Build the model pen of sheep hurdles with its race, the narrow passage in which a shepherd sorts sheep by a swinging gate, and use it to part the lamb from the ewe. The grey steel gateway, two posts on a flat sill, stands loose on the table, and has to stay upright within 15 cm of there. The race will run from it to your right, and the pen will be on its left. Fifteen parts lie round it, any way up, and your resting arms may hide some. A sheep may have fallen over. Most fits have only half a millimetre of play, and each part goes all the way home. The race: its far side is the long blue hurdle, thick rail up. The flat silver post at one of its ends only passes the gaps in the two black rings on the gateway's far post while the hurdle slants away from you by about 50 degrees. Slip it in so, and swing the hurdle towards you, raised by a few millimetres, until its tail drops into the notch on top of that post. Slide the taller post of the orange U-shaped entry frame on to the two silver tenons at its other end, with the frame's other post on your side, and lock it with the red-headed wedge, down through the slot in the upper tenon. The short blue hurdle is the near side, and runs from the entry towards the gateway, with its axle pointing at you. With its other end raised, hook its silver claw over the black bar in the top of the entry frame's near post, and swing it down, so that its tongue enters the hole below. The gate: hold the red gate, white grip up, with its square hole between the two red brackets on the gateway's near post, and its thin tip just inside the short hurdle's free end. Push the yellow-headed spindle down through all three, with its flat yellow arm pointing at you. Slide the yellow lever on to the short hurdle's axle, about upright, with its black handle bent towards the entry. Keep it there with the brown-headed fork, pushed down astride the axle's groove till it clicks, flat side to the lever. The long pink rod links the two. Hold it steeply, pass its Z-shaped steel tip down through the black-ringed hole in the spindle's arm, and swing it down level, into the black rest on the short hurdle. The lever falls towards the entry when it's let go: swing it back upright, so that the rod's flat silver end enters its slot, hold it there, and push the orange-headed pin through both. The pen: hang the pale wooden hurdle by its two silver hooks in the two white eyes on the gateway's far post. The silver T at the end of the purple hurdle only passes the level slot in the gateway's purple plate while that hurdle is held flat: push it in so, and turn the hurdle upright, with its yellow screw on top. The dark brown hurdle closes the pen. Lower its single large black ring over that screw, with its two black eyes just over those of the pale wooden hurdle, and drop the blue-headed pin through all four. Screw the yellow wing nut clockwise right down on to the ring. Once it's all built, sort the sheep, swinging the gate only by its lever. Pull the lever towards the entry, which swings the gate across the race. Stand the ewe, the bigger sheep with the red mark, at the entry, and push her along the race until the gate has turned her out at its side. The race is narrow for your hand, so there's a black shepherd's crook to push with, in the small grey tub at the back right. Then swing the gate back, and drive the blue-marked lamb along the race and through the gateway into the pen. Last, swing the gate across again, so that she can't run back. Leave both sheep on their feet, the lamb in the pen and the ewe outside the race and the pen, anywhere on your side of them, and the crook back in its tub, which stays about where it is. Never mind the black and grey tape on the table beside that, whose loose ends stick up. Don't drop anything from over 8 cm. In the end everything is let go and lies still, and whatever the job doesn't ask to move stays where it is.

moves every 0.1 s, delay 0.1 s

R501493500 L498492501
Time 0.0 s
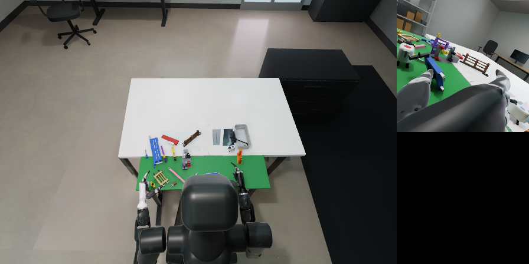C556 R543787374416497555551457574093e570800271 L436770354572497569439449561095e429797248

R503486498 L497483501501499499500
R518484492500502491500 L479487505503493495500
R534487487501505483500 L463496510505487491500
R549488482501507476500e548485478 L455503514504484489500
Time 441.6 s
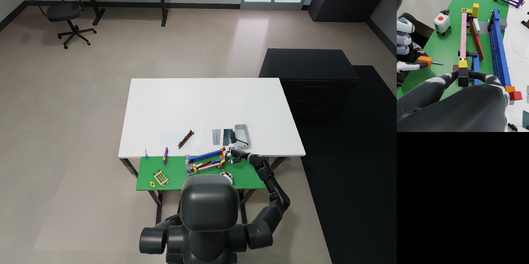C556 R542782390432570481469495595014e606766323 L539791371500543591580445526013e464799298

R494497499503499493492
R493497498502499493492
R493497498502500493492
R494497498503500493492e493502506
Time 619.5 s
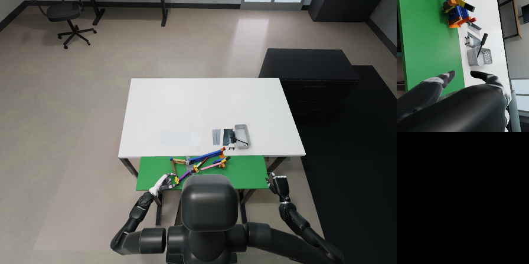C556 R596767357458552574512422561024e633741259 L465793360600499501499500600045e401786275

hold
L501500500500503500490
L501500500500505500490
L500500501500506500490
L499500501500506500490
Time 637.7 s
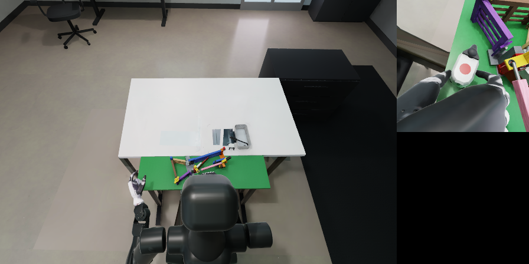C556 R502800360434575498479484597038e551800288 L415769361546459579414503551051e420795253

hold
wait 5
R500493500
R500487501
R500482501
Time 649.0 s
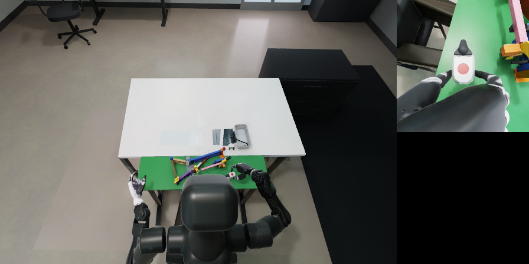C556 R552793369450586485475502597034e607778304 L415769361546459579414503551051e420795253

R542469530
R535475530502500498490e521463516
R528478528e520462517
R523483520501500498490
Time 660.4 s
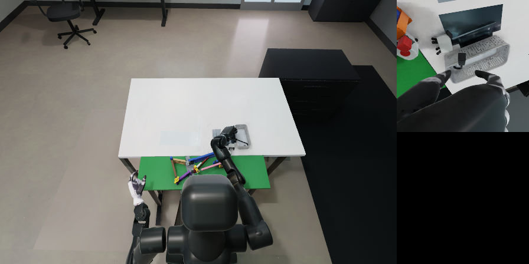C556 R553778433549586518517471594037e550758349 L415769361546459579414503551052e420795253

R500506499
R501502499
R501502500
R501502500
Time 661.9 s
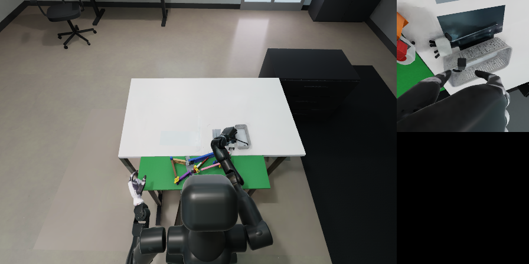C556 R554781434549585518517471594037e548759348 L415769361546459579414503551052e420795253

R502507501e488504496
R502508501e487504496
R497513499498499502500
R498512499
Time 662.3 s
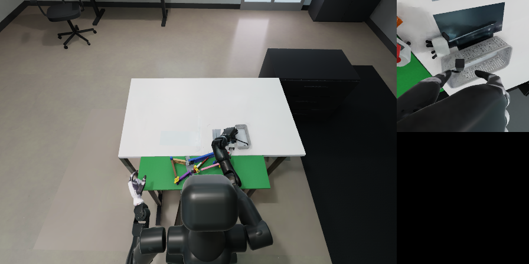C556 R556783435550585518518469594037e545760347 L415769361546459579414503551052e420795253

R501509501
R502508502
R502505502e491499499
R500502501500501501466e491499499
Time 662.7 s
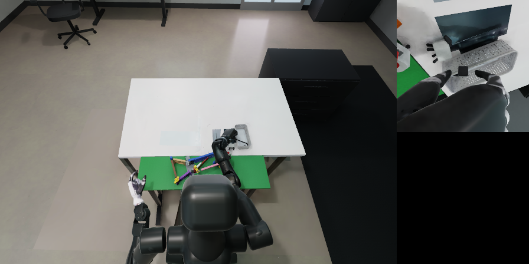C556 R557787435551584517517471594037e544761346 L415769361546459579414503551052e420795253

R495503500500500502466
R495500500500499501492
R497500500500500501491
R498499500500500501491
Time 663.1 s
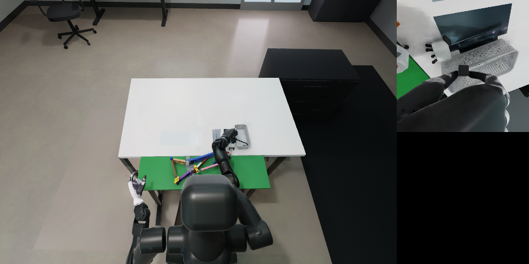C556 R557788435550585518517470594014e542761346 L415769361546459579414503551052e420795253

hold
hold
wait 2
R499489500
R498478501
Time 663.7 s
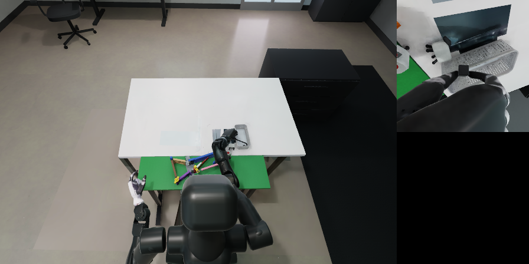C556 R556788435550585517518471594014e542761346 L415769361546459579414503551052e420795253

R497470502
R496466504
R496466504e491489504
R497466503e490488504
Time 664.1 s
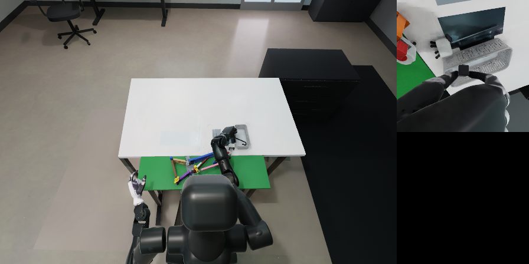C556 R554779435549586516518472595014e541759347 L415769361546459579414503551052e420795253

R496478502
R497489502
R500496501
R501497500
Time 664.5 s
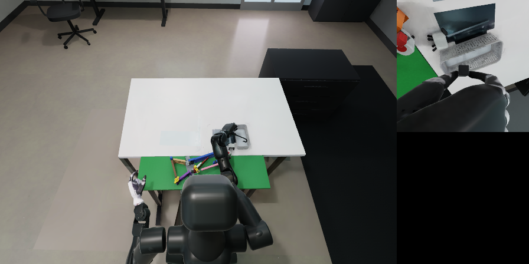C556 R553773435549586517517471594014e539756348 L415769361546459579414503551052e420795253

R502497500
R502497501
R501498501
R501498500
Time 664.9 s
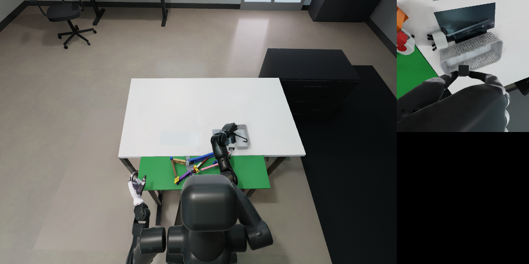C556 R553773435549585517517471594014e539756348 L415769361546459579414503551052e420795253

hold
hold
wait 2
R504491504499498505491
R507482509498495510491
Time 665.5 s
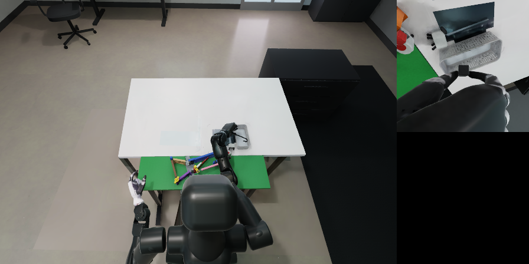C556 R553772435548586517517472594015e540756348 L415769361546459579414503551052e420795253

R510471512499492515491
R513465514500490517491
R513467510499488519491
R513470506498487520491
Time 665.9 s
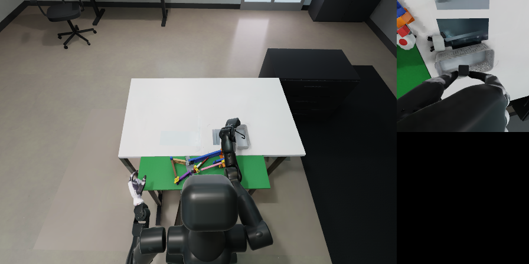C556 R554766439531594518510478597015e544751351 L415769361546459579414503551052e420795253

R512474499497487521491
R510478494496487521491
R509483490496488519491
R507487487495490516491
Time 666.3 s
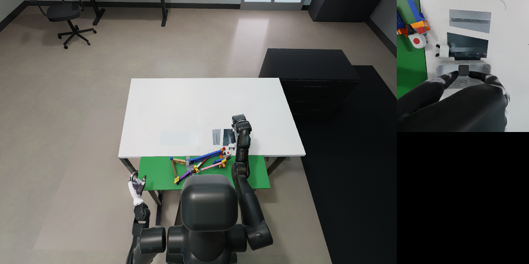C556 R556758438499599514494486599015e554744355 L415769361546459579414503551052e420795253

R506493486495492513491
R504496487496494511491e526500498
R503498487497495511491e542505494
R511503486496496508491
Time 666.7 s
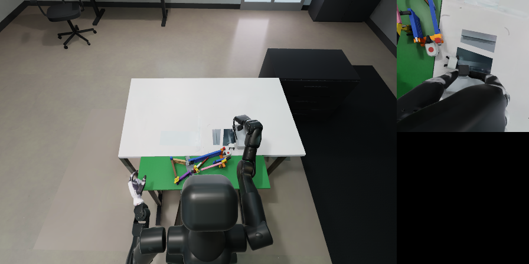C556 R554753433473596506481489598015e563742355 L415769361546459579414503551052e420795253

R519510480493497508491
R517510477492496511491
R520515474492497511491
R518517472492497515491
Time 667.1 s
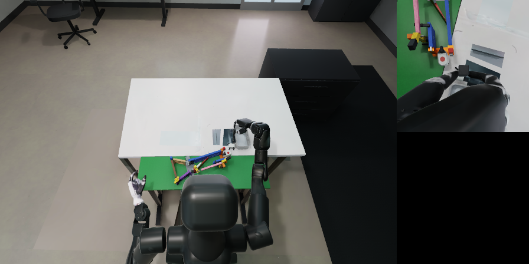C556 R556754425457590496474492596015e580744352 L415769361546459579414503551052e420795253

R513524477493497511491
R510529484494499507491
R505526491496499504491e516510488
R501523496e516505490
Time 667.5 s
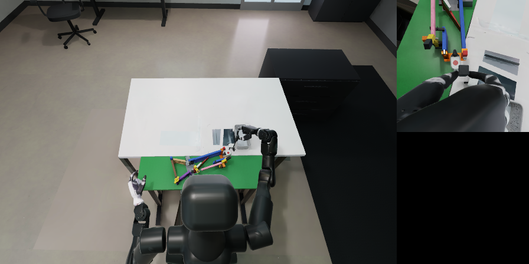C556 R559761418446583488471495596015e589749346 L415769361546459579414503551052e420795253

R505517498
R505507498
hold
hold
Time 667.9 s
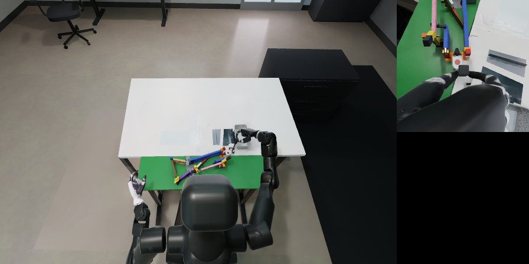C556 R560766417446583486471497596015e592750344 L415769361546459579414503551052e420795253

hold
hold
hold
hold
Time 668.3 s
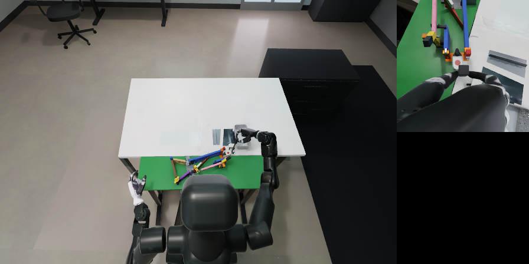C556 R560766417446583486471497596015e592750344 L415769361546459579414503551052e420795253

hold
R498504500
R497508499
R497512498500501499491
R497514497e510503493
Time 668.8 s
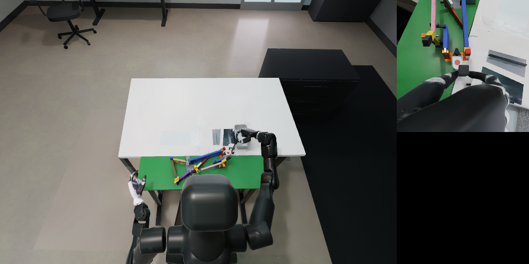C556 R560766417445583486471497596015e592751344 L415769361546459579414503551052e420795253

R496511497e511499494
R499509496
R499504497
R496502497
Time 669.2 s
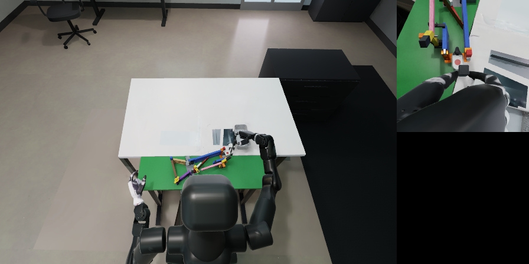C556 R558770416446583487472497596015e595752342 L415769361546459579414503551052e420795253

R490502496e505498498
R486502495e506498498
R485502493499499498491
R485501493
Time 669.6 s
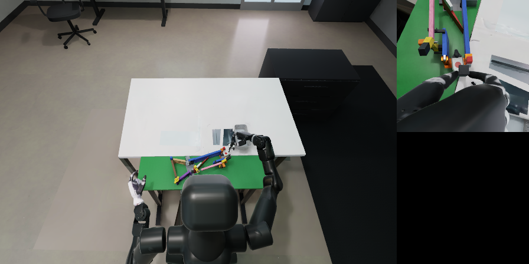C556 R553771414445583487472497596015e596752341 L415769361546459579414503551052e420795253

R483501493
R483501493
R482503493500498500491e501500500
R481502493e501499500
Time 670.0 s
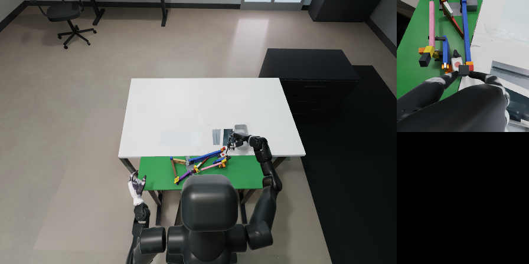C556 R548770412445583487472497596015e596754340 L415769361546459579414503551053e420795253

R484501493
R484499495
R483500495
R481501494
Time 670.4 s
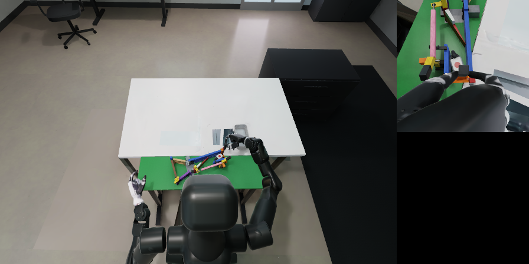C556 R541770409445583486471497596015e595754340 L415769361546459579414503551053e420795253

R488501496
R489501496
R490501497
R489501496
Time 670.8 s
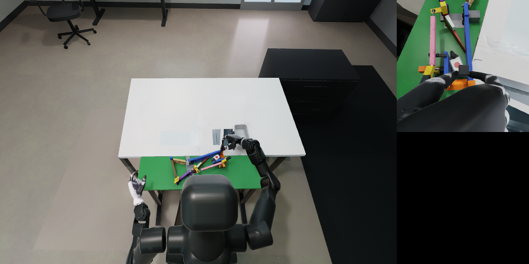C556 R537770408445583486471497596015e594755341 L415769361546459579414503551053e420795253

R492501497
R494501498
R494501498
R492501498
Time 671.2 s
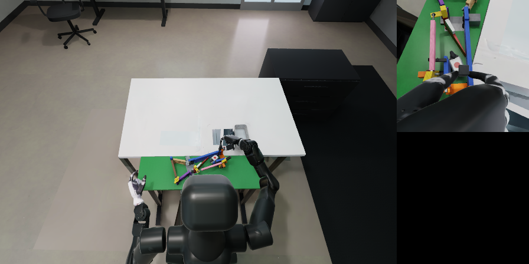C556 R534770407445583486471497596015e592756341 L415769361546459579414503551053e420795253

R491501497
R492501498
R496501499
hold
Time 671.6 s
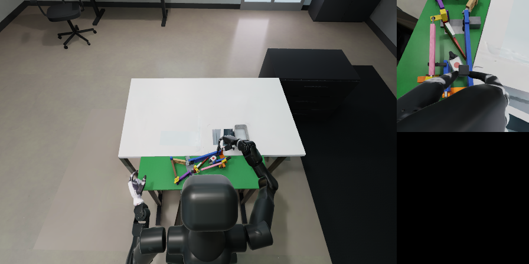C556 R531770406445583486471497596015e591757341 L415769361546459579414503551053e420795253

hold
hold
R497500500500496499491
R494500499500492500491
R493500500499491500491
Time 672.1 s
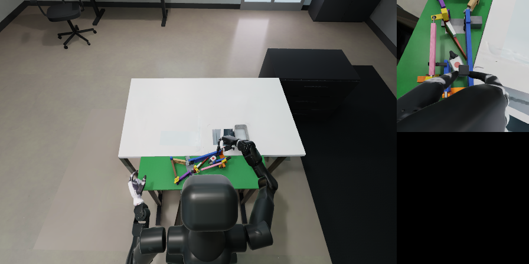C556 R531771406446583484468497595015e591756342 L415769361546459579414503551053e420795253

R492498501499491501491
R492498501500491501491
R491498501500491501491
R492499500499491501491
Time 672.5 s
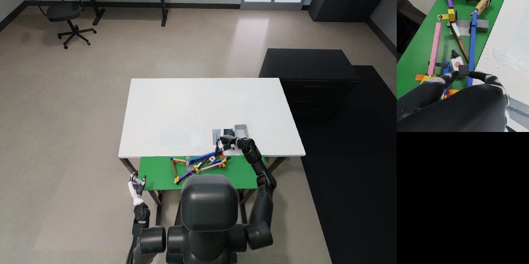C556 R529772406448583478458498591015e589755343 L415769361546459579414503551053e420795253

R492499500499491501491e498486508
R492498501500491501491e498484508
R494498503501492499491
R494497501501494500491
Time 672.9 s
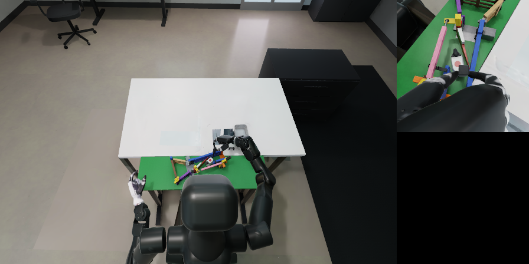C556 R525773405451582470446499584015e587751346 L415769361546459579414503551053e420795253

R490497497500494500491
R488497494500493500491
R487497494500493501491e498491505
R488497494500494501491e499491504
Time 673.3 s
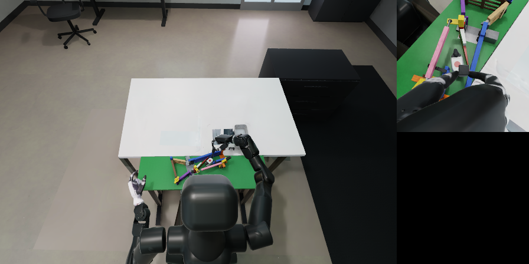C556 R522773404453582466440499580015e585749348 L415769361546459579414503551053e420795253

R491498495501494499491
R490497495501494500491
R489497495500494501491
R489497493500494501491
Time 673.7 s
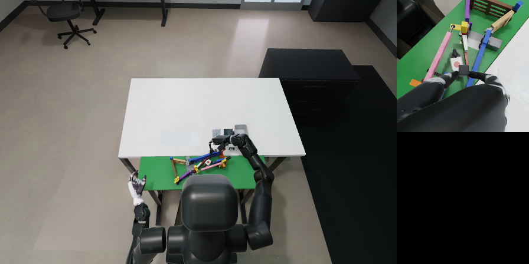C556 R519773402456582463434498575015e584747349 L415769361546459579414503551053e420795253

R489497493500494500491e498492504
R490498493500494500491e499491504
R492497495501494500491
R493497496501495500491
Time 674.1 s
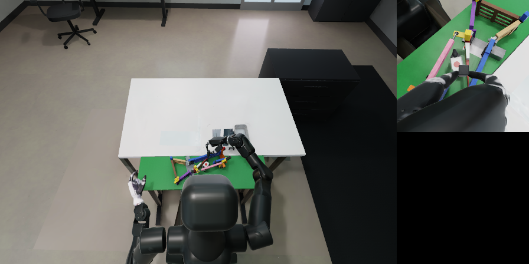C556 R515773398459582459428499569015e583746350 L415769361546459579414503551053e420795253

R493497495500495500491
R492497495500496501491
R493497495500496501491
R493498495500496501491e499493503
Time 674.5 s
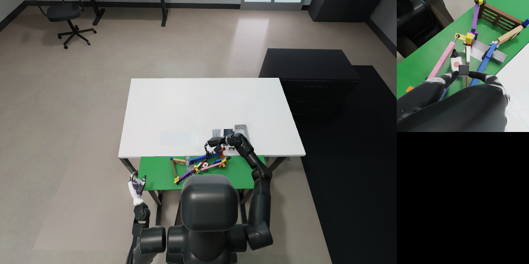C556 R513773397461582458425499566015e582745351 L415769361546459579414503551053e420795253

R493498495500496501491e499492503
R497498499
R499497501
R499497501
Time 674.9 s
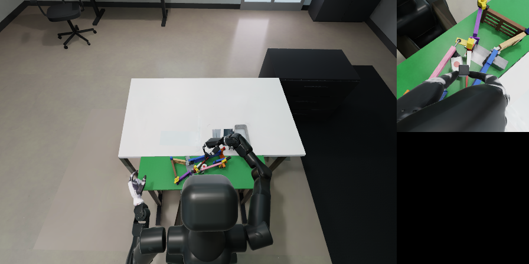C556 R511773395463581455422499563015e581744351 L415769361546459579414503551053e420795253

R499497500
R499497500
R499497501
R499498500
hold
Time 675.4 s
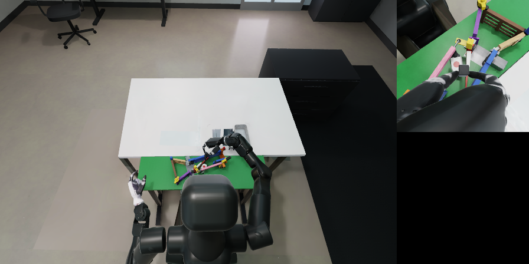C556 R511772395463581455422499563015e581744351 L415769361546459579414503551053e420795253

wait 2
R498500496500497500491
R495500491500494499491
R492499489500493500491
R492498489501493500491
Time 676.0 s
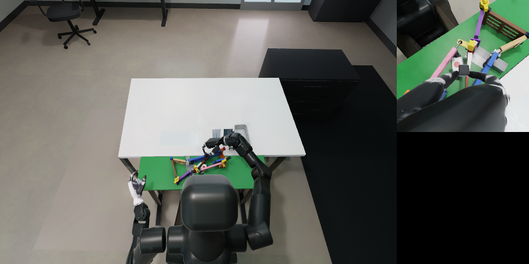C556 R510772394464582455420498560015e580743352 L415769361546459579414503551053e420795253

R491499489501492500491
R492499489500492500491
R492500489500495500491
R493501489500497500491e503497500
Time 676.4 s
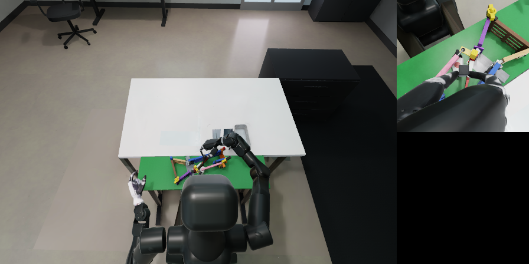C556 R507771390468582452414497552015e579743352 L415769361546459579414503551053e420795253

R494502489e504496500
R496502491499498499491
R497500494
R496500494500498500491
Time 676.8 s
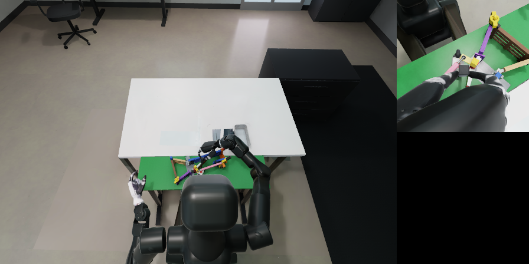C556 R505772386470581450413497548015e579743352 L415769361546459579414503551053e420795253

R496500493
R496501493
R497501494
R499501497
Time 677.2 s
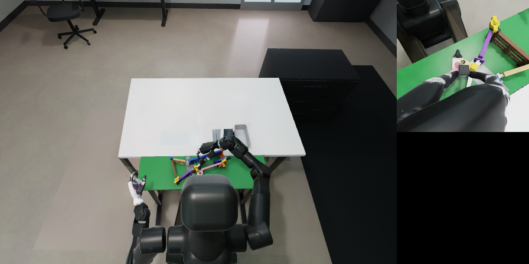C556 R503771383471582450412497547015e579743352 L415769361546459579414503551053e420795253

R500502499
R501502500
R501502500
R501502500
hold
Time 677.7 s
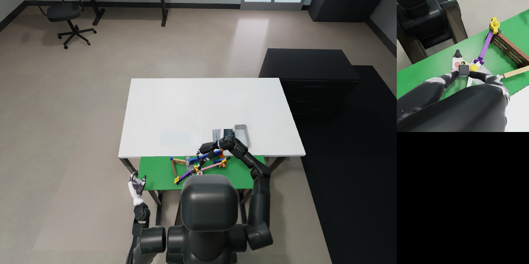C556 R503771383471582450412497547015e580743352 L415769361546459579414503551053e420795253

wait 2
R505498507
R509496514500502499491
R512496520500505499491
R512495522501506500491
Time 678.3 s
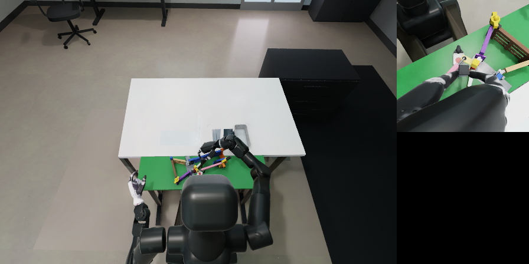C556 R505772385470581450413498549015e579743352 L415769361546459579414503551053e420795253

R510488517501506500491
R508481512500504500491
R504473507
R501470505
